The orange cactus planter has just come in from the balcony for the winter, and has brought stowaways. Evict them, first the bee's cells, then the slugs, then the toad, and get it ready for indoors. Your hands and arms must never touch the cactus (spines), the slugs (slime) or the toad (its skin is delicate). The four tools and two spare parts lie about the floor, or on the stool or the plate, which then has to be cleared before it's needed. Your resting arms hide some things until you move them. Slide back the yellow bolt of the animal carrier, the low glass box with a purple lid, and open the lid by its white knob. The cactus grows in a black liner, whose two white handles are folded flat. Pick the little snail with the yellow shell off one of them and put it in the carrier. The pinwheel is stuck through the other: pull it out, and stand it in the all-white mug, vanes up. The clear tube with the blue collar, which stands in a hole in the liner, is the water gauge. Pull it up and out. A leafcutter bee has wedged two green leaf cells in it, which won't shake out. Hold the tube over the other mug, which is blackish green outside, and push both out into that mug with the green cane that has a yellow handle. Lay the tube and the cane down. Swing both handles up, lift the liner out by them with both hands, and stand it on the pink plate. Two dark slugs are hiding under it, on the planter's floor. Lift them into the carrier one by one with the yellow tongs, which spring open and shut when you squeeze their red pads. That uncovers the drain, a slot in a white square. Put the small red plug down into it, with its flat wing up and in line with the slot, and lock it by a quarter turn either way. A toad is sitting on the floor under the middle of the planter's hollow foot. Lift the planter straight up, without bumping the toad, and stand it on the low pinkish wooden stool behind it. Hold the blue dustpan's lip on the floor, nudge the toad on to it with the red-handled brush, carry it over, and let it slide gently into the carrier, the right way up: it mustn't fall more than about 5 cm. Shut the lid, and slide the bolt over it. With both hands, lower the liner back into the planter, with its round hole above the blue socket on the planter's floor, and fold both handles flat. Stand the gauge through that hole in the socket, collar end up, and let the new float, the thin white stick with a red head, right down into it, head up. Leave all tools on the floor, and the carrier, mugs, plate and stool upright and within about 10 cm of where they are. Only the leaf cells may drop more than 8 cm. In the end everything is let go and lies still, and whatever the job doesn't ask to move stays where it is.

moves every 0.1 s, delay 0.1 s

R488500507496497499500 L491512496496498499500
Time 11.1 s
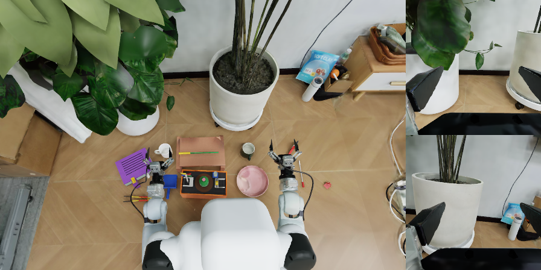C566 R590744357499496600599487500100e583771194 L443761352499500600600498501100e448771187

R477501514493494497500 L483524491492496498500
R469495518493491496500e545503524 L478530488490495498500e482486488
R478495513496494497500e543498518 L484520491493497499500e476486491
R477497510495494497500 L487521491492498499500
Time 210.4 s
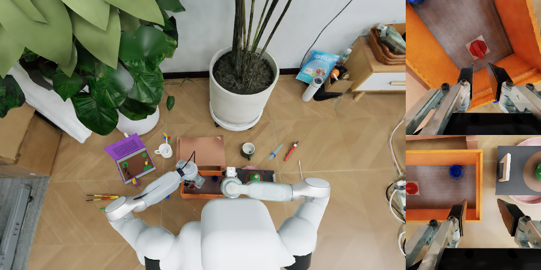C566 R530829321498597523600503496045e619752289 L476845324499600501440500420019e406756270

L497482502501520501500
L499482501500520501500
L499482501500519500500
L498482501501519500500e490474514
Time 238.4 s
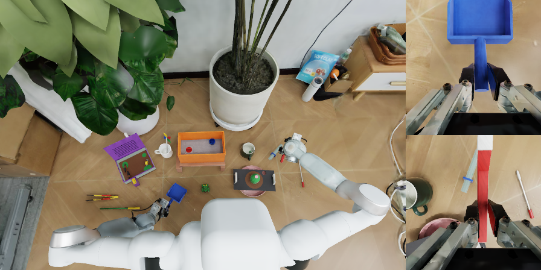C566 R619828365512596525592498461014e647717271 L443857291526588540583501444017e379717240

R468482485498493501490 L508502492500512500490
R478487491499495501490 L504502494499507500490
R478491491499496501490 L504502501500507501490
R473494486499495501490 L507503505500510501490
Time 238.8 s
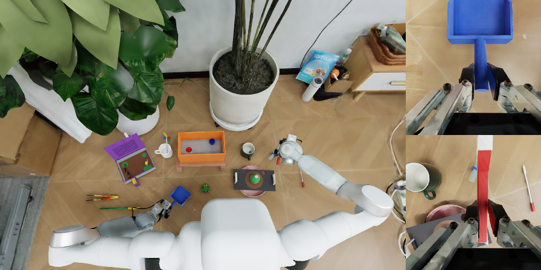C566 R610823360510597523595498468014e648716271 L446857290530588536575501434017e379717241

R465493483499494501490 L509503508500512500490
R477496488499496501490 L505502507500508500490
R475498488498496501490 L502503510500507501490
R472499485498495500490 L504504511500510501490
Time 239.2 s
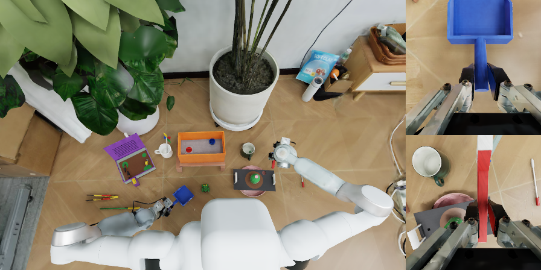C566 R600821355508597522596498474014e648716271 L448859292535589531565501424017e379718243

R463499482498493501490 L505503516500512500490
R476500488499495501490 L502502511500507500490
R476501487498496501490 L500503513501507501490e502507502
R472501484498495501490 L502505512500511501490e503510504
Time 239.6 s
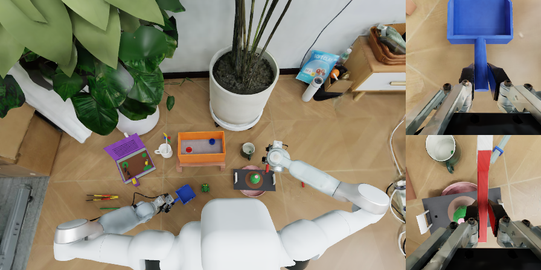C566 R590821349507598521598497481014e646718273 L449859297538589526554501416017e380720245

R463501480498493501490 L502505517500512500490
R477501486498496501490 L500504511500507500490
R476501487498496501490 L499503513500506500490
R473500485498495500490 L502504512499510500490
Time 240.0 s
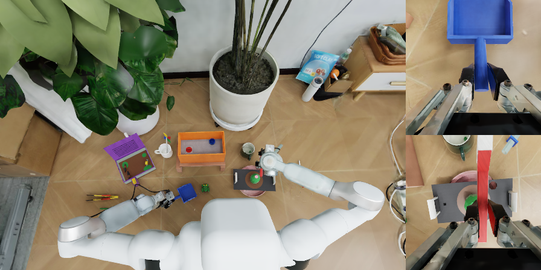C566 R579821343505598519599498487014e644720277 L450861301541589520543500410017e381724248

R463501480498493501490 L502504518500512501490
R475501486499496501490 L500502514501507501490
R477503486498496501490 L501503513501507500490
R473504484498495500490 L502505512500511500490
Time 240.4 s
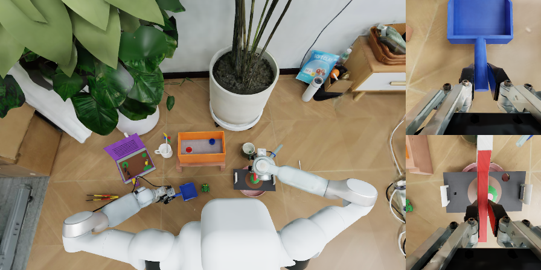C566 R569821337503598517600498494014e641723281 L450862307543589514530501405017e382726252

R465505480498494501490 L502505516500512500490
R476503486498496501490 L500503512500507501490
R478507487498496501490e490503515 L498502504
R474511486498495500490e486506518 L500501498
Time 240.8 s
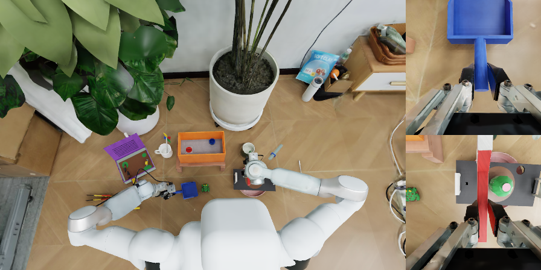C566 R558823331501599515600499500014e637727285 L451863312544589510520501402017e384728256

R469514482498493500490 L500501498
R480509489499496500490 L500501498
R483514488498496500490 L500501498
R479519488498495500490e484508515
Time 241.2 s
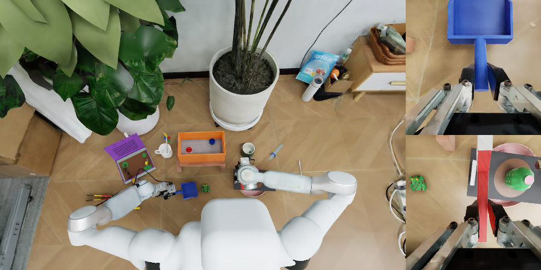C566 R548827326500599513600499507014e632731291 L451863312544589510520501402017e384728256

R474524483497494501490e480511517
R484516491498496500490
R486517492499497500490
R481523490498495500490
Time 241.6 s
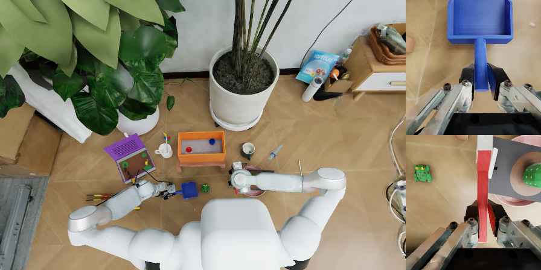C566 R540835322499599511599500514014e626735296 L450863311544589510520501402017e384728256

R477529484497494501490
R486519491498497500490
R487519490498497500490e484506510
R481523490498495500490e480509512
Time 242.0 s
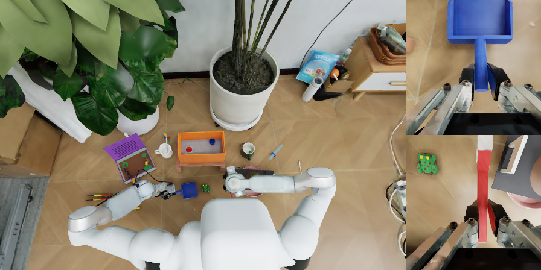C566 R533843317497600508598501520014e619740298 L450863311544589510520501402017e384728256

R480527488498494500490
R486519492499496500490
R490516492499497500490
R489515493499497500490
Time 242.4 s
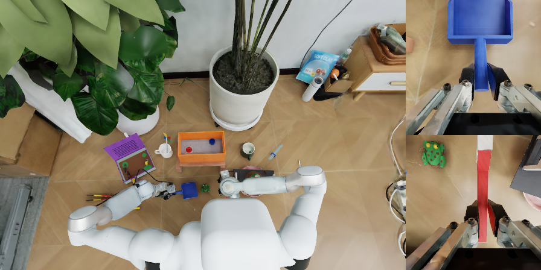C566 R526851313497600506596502527014e613744301 L450863311544589510520501402017e384728256

R489515492498497500490
R491512494
R493510497499499500490
R494508497
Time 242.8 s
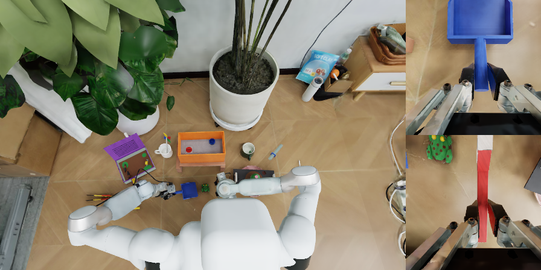C566 R522856311497600504596502529014e609747301 L450863311544589510520501402017e384728256

R495507497500498500490
R495507497
R496507496
R495506497499499500490
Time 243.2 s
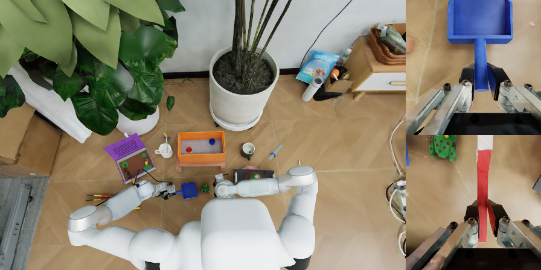C566 R521858310497600504595502531014e607748302 L450863311544589510520501402017e384729256

R497504498e495499504
R498502499
hold
hold
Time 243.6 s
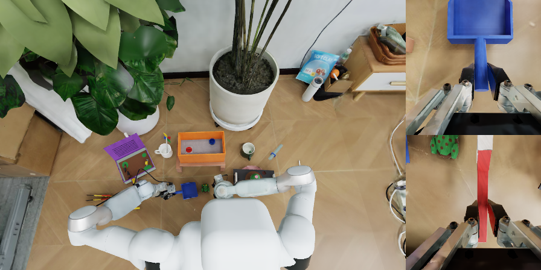C566 R520859309497600503595502532014e605749302 L450863311544589510520501402017e384729257

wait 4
R494514500 L504511502
R489528499 L508522503
R490531497 L508524501
R496524497 L501518500
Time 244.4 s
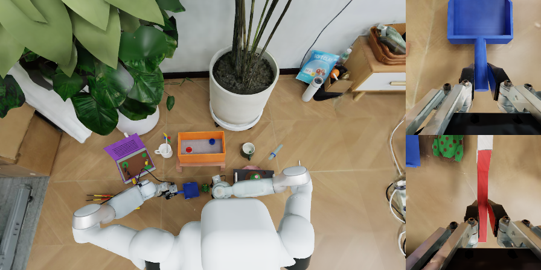C566 R516867309496600503595503532014e602752302 L454869312544589509519501402017e386733259

R499519499 L498514500
R494512498 L498508500
R488505496e490512495 L499503499
R483500496e488512495
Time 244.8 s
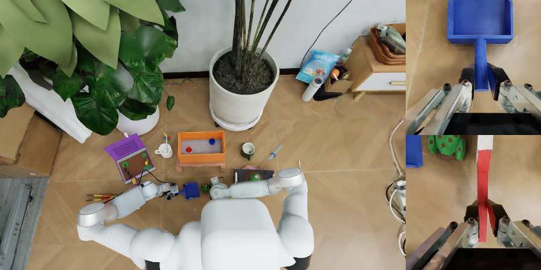C566 R513872308497600503595502532014e597755301 L453872312544589510519501402017e388735260

R482500495 L498501499
R482500496
R483500496
R483500497
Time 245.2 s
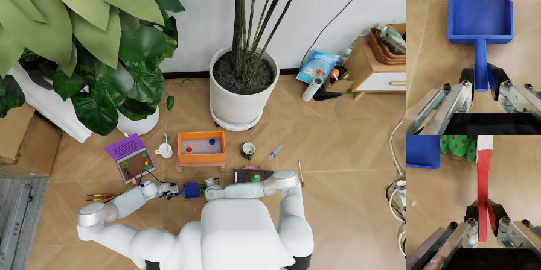C566 R506871306496600503595502532014e592759300 L453872312544589510519501402017e388735260

R483500497
R483500496e487511494
R483500496e488511493
R483500495
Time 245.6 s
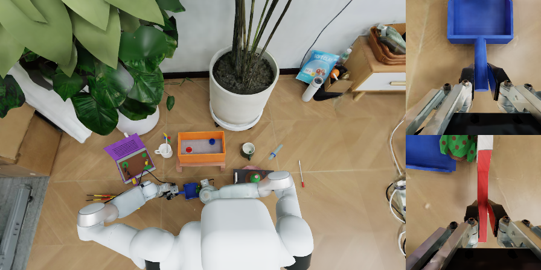C566 R500871305497600503595502532014e586761300 L453872312544589510519501402017e388735260

R483500496
R483500496
R483500496
R483500496
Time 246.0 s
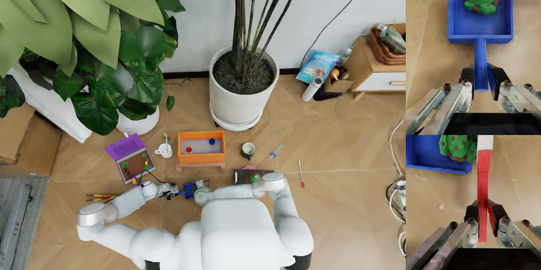C566 R493871304496600503595502532014e581764299 L453873312544589510519501402017e388735260

R483500496
R498494498e502504495
R513488500e517500496
R514491502
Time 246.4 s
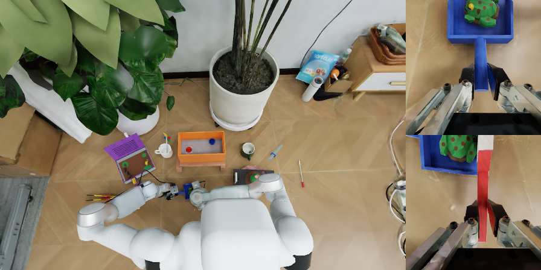C566 R492869303497600503595502532014e579764298 L453873312544589510519501402017e388735260

R510490502
R510488502
R513488503
R510490502
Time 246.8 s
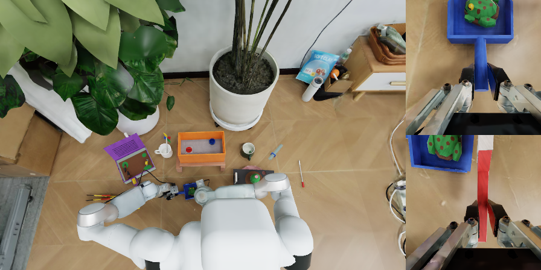C566 R496866304497600503595502532014e585763298 L453873312544589510519501402017e388735260

R508492501
R506493502
R506493502
R506494502e505492507
